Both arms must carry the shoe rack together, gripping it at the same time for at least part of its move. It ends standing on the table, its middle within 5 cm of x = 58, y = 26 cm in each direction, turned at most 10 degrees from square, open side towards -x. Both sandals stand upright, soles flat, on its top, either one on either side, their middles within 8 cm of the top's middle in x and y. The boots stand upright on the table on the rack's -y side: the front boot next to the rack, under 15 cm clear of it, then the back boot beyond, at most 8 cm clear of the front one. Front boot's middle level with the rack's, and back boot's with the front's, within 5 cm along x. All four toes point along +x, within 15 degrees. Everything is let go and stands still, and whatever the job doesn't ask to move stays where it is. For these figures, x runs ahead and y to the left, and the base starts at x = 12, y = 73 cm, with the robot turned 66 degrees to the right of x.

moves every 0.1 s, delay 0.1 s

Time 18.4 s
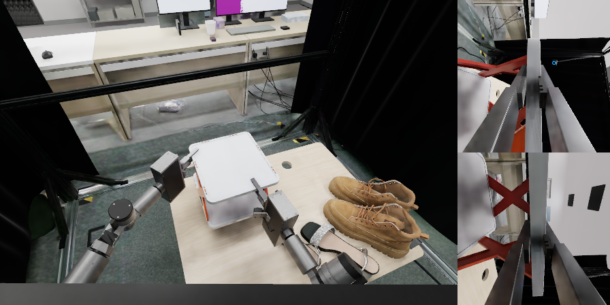C546 R516641351459501591500400501011e588635221 L469641384554501584501400500011e413636250 E500547

R465513473e432476459 L467515475499501500490
R480521485 L481523486
R494528496 L494528496e515500497
R499521499 L499520499e521500500
R500514500 L499512501
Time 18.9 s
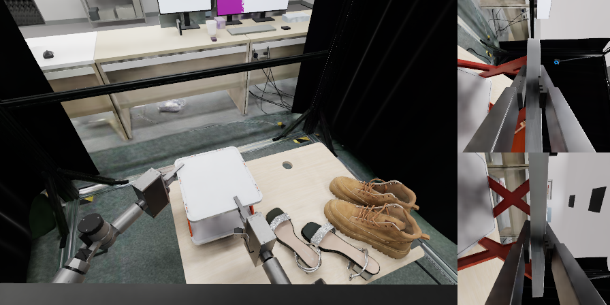C546 R506652343459501591500400501011e566628210 L460652377554502584502400501011e407637243 E500547

R500506500 L500506501
hold
hold
hold
R500501500499501501530 L500500500500500500529
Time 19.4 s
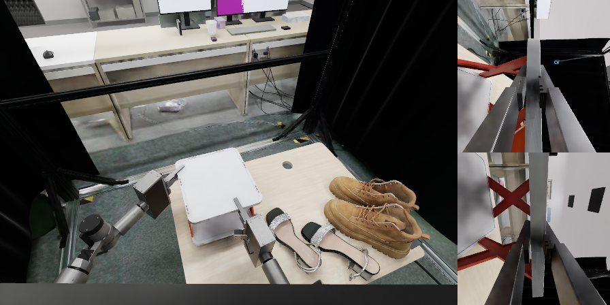C546 R506653344459501591500400501011e564628210 L460652377554501584501400500011e410637243 E500547

R500501500499501501530 L500500500500500500529
R500500500500500500522 L500500500500500500522
R500500500500500500509 L500500500500500500509
hold
hold
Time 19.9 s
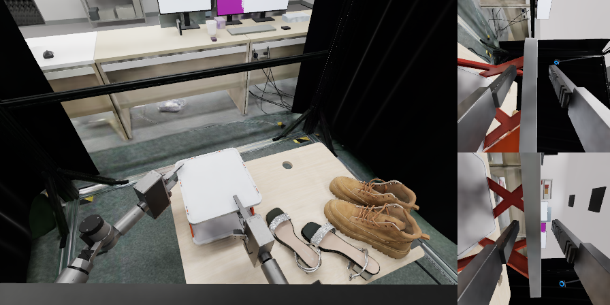C546 R506653344460501592500400501040e565627208 L460653377554501584501400501040e409637241 E500547

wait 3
R508500482 L491500486
R516500464 L482500472
R524505467493504504500 L480503467
R528508476485507509505 L479503466
R531509484479510513512 L479502467
R534511490475512514509 L480502467e499496468
